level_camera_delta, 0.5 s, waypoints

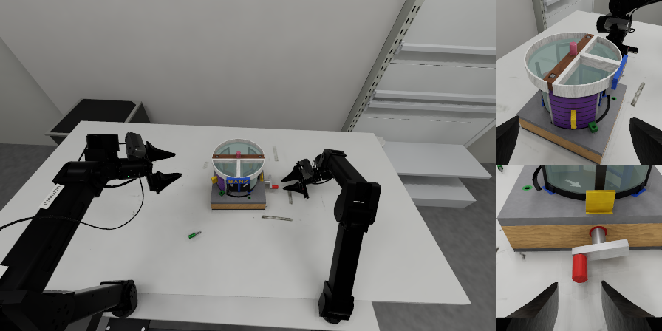R 175 690 478, -87 50 -2, -1 1 100, 35. L -209 475 392, 81 37 45, 48 0 -88, 87. Camera 739, 3 77 64, 100 -3 0

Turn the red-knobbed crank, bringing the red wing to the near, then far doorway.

R467517500501500500499 L500500500500500500501
